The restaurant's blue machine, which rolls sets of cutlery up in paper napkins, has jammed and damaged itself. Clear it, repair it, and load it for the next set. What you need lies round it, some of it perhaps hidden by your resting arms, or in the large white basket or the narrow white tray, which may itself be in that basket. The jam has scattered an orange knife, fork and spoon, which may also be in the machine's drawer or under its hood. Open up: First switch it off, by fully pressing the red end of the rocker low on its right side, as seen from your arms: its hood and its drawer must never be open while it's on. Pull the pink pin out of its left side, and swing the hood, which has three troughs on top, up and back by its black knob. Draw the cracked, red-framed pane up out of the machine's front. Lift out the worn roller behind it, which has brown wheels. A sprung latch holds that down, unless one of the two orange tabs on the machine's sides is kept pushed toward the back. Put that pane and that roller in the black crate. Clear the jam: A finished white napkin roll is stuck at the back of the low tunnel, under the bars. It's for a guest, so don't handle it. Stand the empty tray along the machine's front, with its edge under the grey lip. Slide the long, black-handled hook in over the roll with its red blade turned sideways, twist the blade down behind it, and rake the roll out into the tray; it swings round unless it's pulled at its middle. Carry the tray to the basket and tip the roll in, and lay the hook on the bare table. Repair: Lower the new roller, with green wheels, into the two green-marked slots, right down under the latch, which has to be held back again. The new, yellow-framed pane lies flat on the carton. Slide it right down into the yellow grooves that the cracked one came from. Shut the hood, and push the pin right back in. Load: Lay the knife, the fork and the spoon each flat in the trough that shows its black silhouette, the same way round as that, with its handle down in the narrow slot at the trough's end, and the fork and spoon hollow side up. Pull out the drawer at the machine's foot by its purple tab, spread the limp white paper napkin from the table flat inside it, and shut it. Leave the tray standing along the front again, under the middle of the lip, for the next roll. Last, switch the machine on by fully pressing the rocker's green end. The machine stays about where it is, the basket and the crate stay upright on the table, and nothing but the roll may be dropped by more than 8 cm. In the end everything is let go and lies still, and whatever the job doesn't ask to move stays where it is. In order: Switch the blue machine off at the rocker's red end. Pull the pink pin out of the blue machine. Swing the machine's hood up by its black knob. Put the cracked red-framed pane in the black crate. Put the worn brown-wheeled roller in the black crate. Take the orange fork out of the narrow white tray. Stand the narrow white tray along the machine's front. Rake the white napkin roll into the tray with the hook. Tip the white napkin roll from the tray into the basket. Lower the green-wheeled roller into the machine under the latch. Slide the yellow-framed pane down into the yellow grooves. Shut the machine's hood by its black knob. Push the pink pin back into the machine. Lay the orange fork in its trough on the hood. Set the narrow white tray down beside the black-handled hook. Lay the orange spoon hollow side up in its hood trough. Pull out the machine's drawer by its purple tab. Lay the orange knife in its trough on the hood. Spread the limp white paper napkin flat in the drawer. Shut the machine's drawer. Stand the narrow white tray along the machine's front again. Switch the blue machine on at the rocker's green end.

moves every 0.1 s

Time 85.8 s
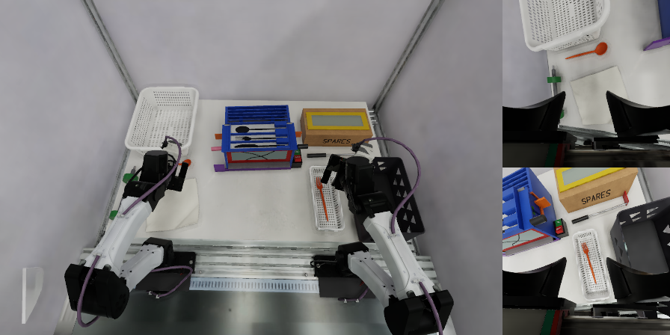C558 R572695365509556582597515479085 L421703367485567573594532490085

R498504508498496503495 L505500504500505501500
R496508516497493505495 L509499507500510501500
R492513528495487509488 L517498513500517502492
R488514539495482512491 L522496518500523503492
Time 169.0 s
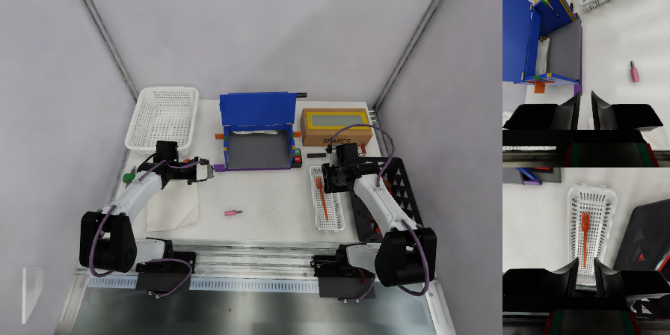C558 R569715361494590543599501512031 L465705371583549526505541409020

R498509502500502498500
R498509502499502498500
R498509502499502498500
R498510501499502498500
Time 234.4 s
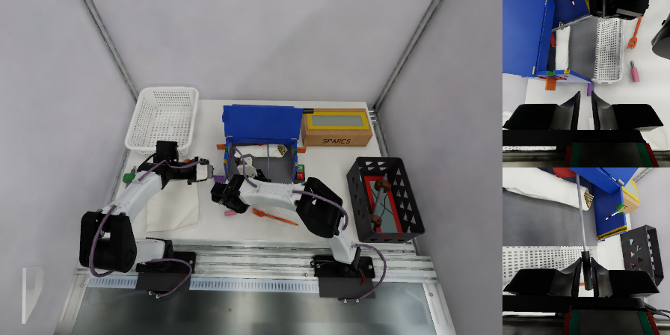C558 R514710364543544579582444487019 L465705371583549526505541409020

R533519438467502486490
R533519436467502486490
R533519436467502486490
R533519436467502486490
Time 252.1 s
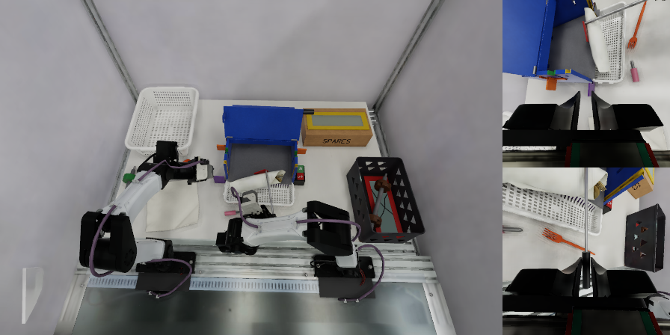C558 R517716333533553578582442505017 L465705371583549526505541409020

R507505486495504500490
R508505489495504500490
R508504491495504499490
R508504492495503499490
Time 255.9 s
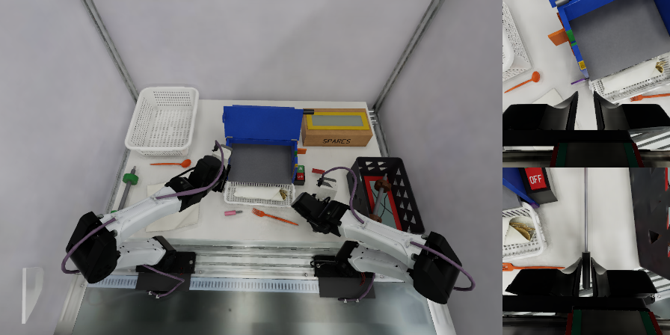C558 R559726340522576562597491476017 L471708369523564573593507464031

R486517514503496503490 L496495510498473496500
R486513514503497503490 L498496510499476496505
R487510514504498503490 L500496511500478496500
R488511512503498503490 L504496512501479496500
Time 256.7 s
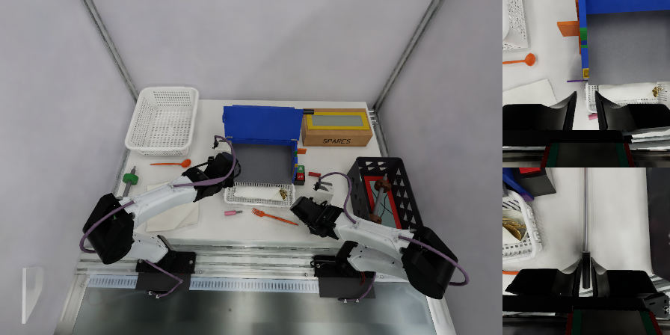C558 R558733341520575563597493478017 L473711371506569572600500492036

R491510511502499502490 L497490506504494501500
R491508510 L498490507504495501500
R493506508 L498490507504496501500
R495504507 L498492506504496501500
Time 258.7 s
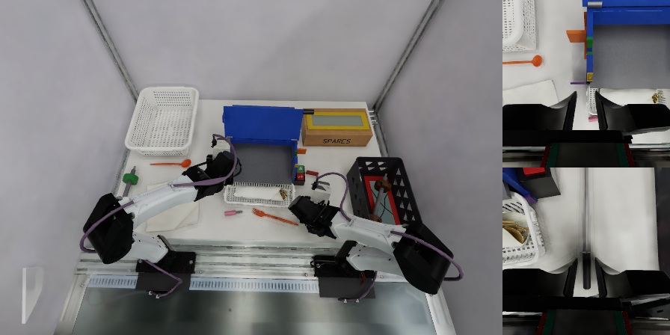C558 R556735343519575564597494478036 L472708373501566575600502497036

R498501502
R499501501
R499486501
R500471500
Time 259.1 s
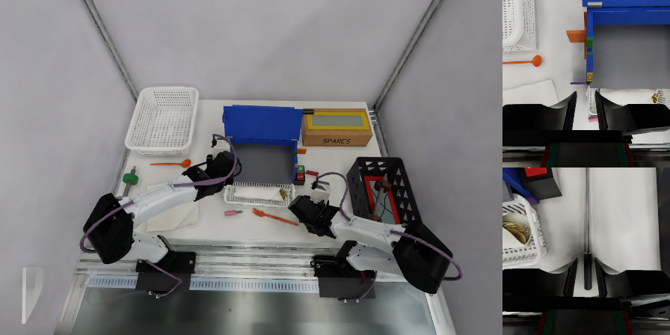C558 R556735343519575563597494478036 L472708373501566575600502497036

R495457508501498500500
R488445519504496501500
R482451528505494501500
R481462532505493499500
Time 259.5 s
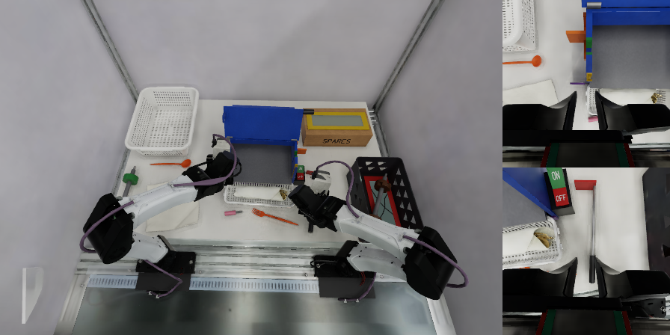C558 R553723348516573566598497480036 L472708373502566575600501497036

R482472530504492498500
R478473534505491500500
R474470538507491502500
R472468539509492504500
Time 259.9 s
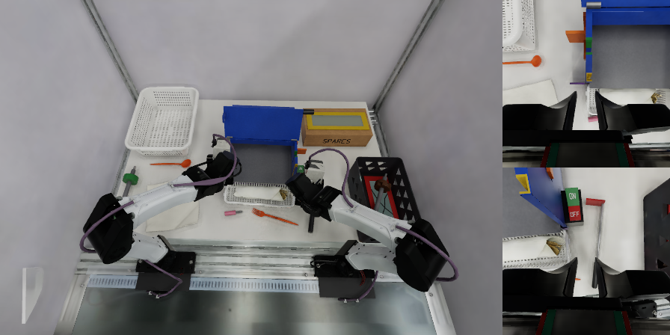C558 R548718357514573568599494487036 L472708373502566575600501497036

R476472531508493504500
R479474527508494504500
R481475525507495504500
R481475525507496504500
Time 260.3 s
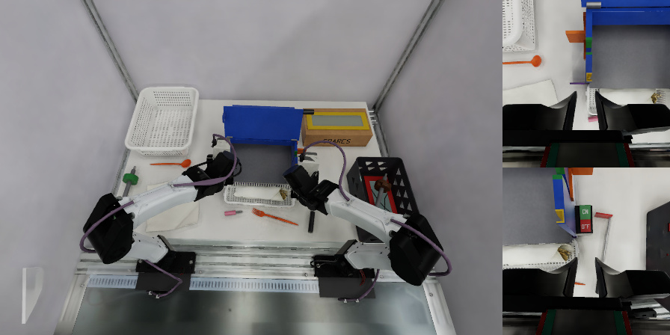C558 R544715362510571570600494492036 L472708373502566575600501497036

R482475524507496504500
R484477521507497504500
R485478519507497504500
R486478518506497504500
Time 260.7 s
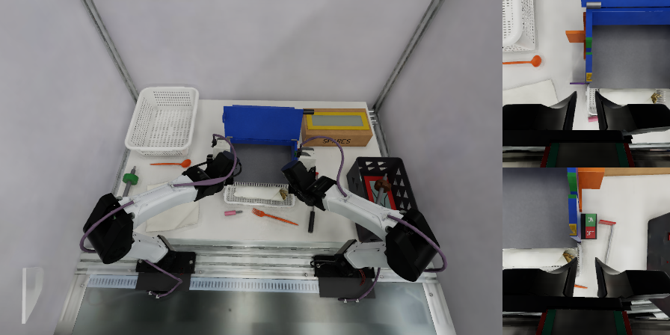C558 R542714366508570571600495495036 L472708373502566575600501497036

R486478518506498504500
R486477519506498504500
R486479517506498504500
R488480514506498504500
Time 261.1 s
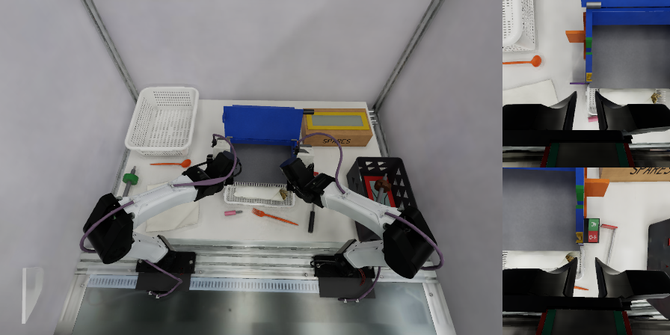C558 R540712368506569572600495496036 L472708373502566575600501497036

R490481512506499504500
R491482511506499504500
R491482511506500504500
R491482510505500504500
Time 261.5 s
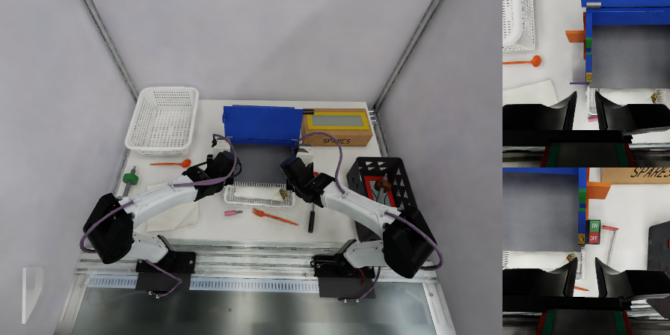C558 R540711369505568573600495497036 L472708373502566575600501497036

R493484509505500504500
R495488507504500503500
R498495503
R500498500
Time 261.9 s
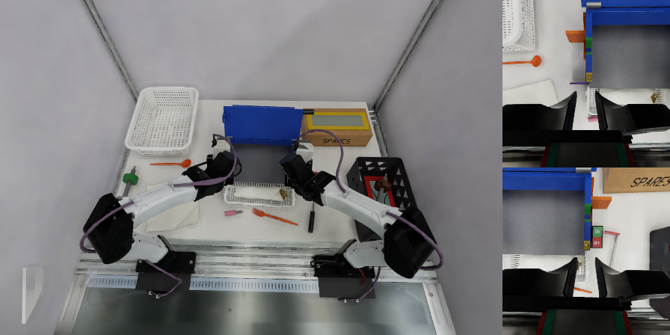C558 R538708371503566575600498497036 L472708373502566575600501497036

hold
hold
hold
hold
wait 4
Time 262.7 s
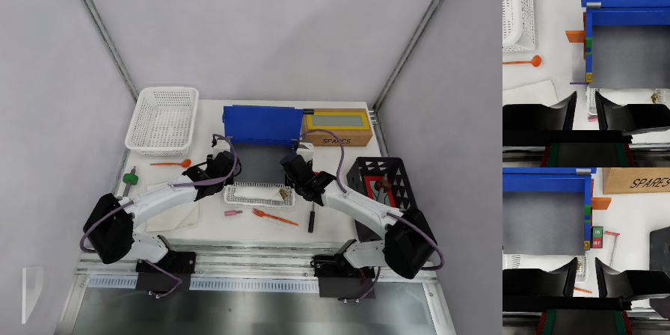C558 R538708371503565576600499497036 L472708373502566575600501497036

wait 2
R501504502 L502504503
R501507504 L503507506
R501512507 L504512511
R502518509 L505516514
R502524510 L504516517
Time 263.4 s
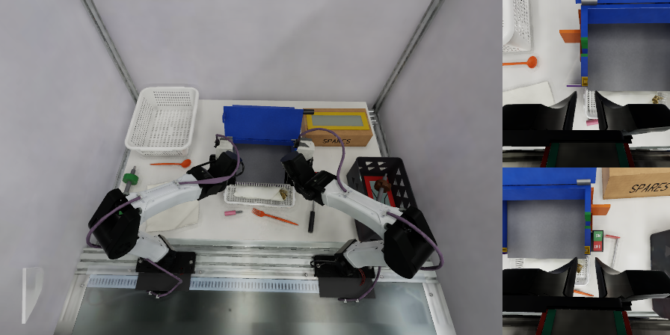C558 R538707374503563578600501496036 L474712375502566575600501497036

R503528509496500498500 L501515518
R502526505496500498500 L499510514
R501524504496499498500 L499508513
R501522503496498498500 L499508511
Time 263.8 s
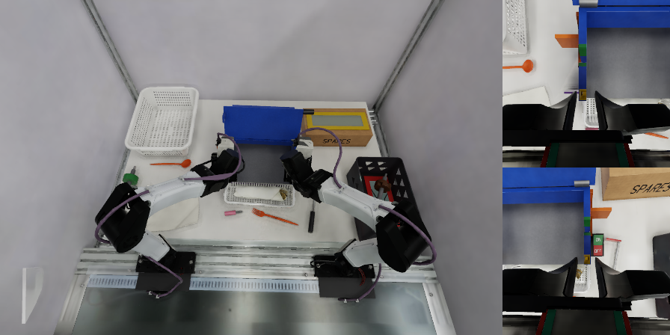C558 R538710376504563578600500495036 L475715379502566575600501497036

R502523503496498498500 L498510511
R503522501496499498500 L498509509
R502522501496499498500 L498506506
R502523501496498498500 L498504503
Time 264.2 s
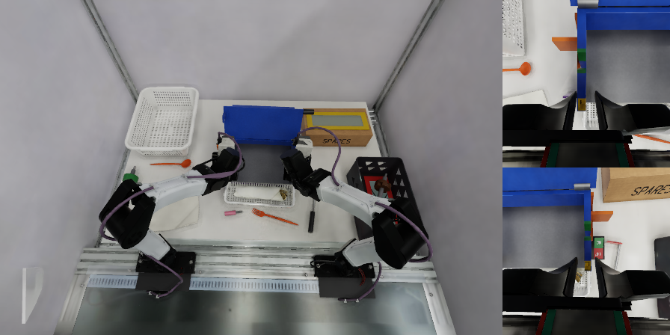C558 R538711379504562578600500495036 L475717381502566575600500497036

R503524502495498498500 L497502502
R503524501495498498500 L496503502
R502522499495498498500 L496503501
R501519496495498499500 L497503500
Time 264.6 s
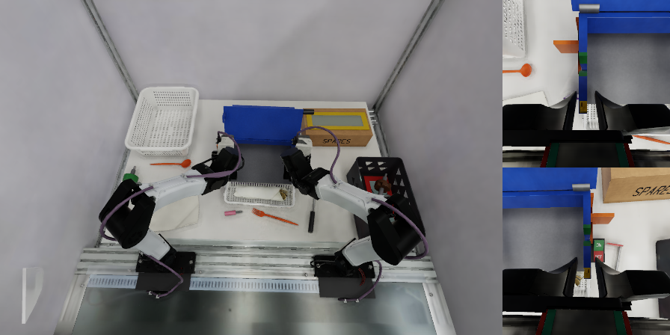C558 R538713381504563578600500495036 L475716382502565576600500497036

R501518495496498499500 L498504499
R502517495496499498500 L499504498
R502517495496499498500 L499504498
R503516495496499498500 L498503498
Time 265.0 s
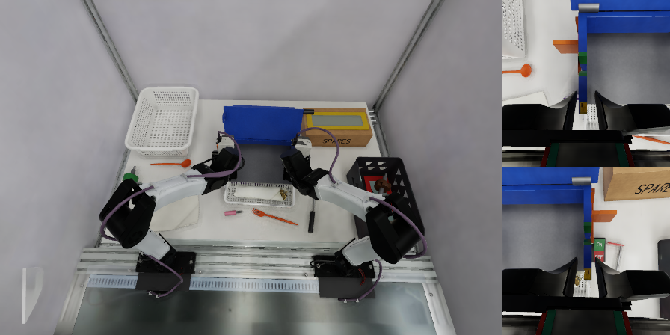C558 R538716380504564577600499496036 L475717382503565576600500496036

R502511496497499499500 L498503498
R501505498 L498503498
L499502498
hold
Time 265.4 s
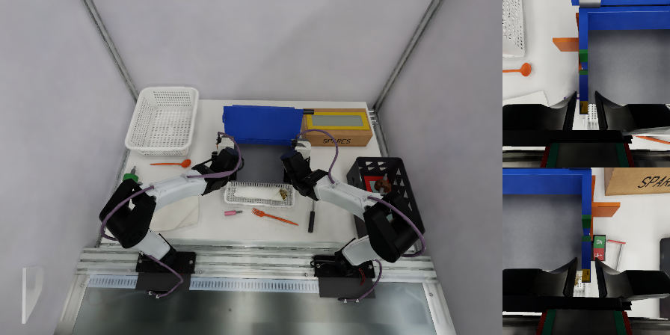C558 R538718379504566575600499496036 L475717382502566575600501496036

hold
hold
R500500500500500500464 L500499500500500500464
R500500500500500500464 L500499500500500500464
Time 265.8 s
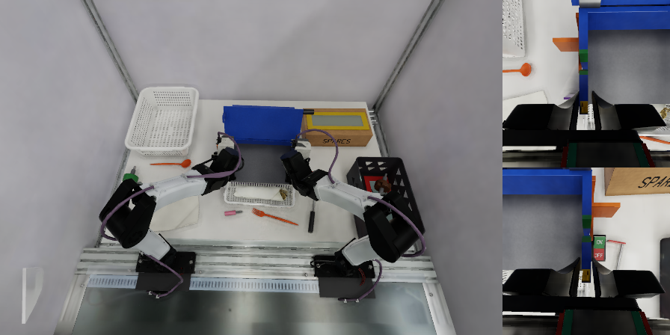C558 R538718379504565576600499496023 L475717382502566575600501496023

R500500500500500500478 L500499500500500500478
R499499500500500500491 L501499500500500499491
R499499500500500500491 L501500500500500500491
R499499500500500500491 L501499500500500500491
R499499507 L501499505
R499499513500498500491 L501499510500499500491
R498499520 L500499515
R498499526500497500491 L500499520500498500491
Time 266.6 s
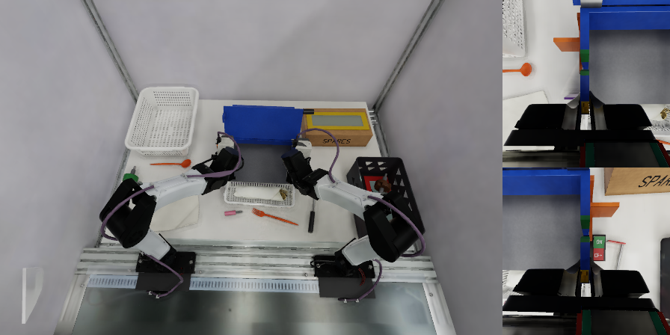C558 R539718380503566575600500496010 L474717383502566575600501497010

R497498531501496499491 L500499524500497500491
R500500500500500500491 L500500500500500500491
R500500500 L500500500500500500491
R500500491 L499500497
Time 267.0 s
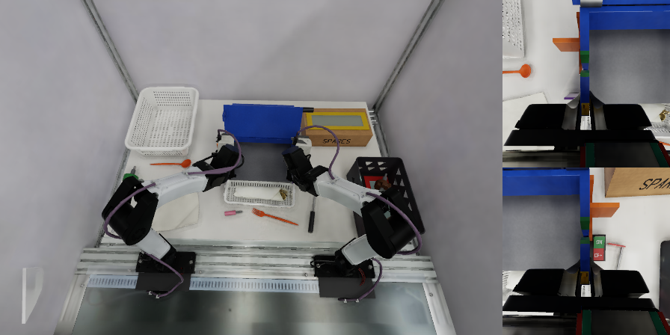C558 R539718382503567574600500496010 L474717384502567574600501497010

R500500491 L498500498
R501500492 L499500498
R502500492 L499500498
R502501492 L499500498
R500491500504502502491 L500491505504498498491
